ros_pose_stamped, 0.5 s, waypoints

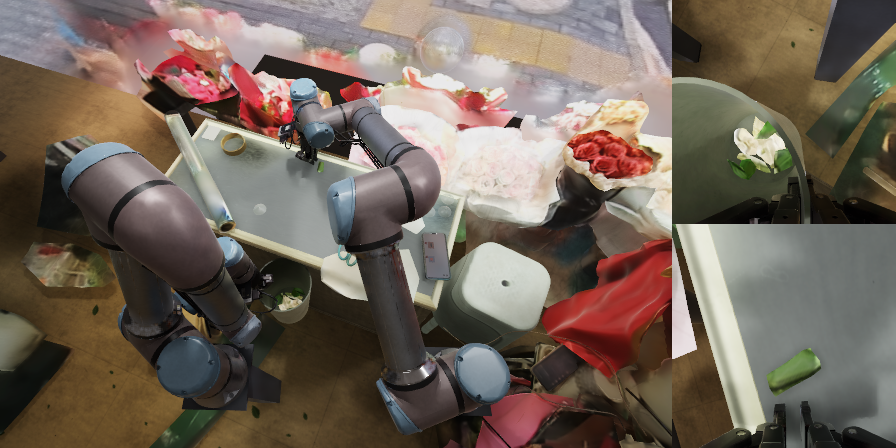R 705 97 16, 0 0 -100, -82 58 0, 13. L 261 251 -76, 0 -7 -100, -18 98 -7, 5. Camera -81 -23 1033, 46 3 -89, 2 -100 -2
right_pose: {position: {x: 0.7051, y: 0.0968, z: 0.0157}, orientation: {x: -0.459, y: 0.888, z: 0.000, w: 0.001}}
right_gripper: {position: 0.0133}
left_pose: {position: {x: 0.2609, y: 0.2507, z: -0.0761}, orientation: {x: 0.091, y: -0.995, z: 0.035, w: 0.001}}
left_gripper: {position: 0.0054}

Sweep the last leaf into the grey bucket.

right_pose: {position: {x: 0.6957, y: 0.0666, z: 0.0207}, orientation: {x: -0.320, y: 0.947, z: 0.000, w: 0.002}}
right_gripper: {position: 0.0143}
left_pose: {position: {x: 0.2614, y: 0.2511, z: -0.0767}, orientation: {x: 0.091, y: -0.995, z: 0.035, w: 0.001}}
left_gripper: {position: 0.0005}
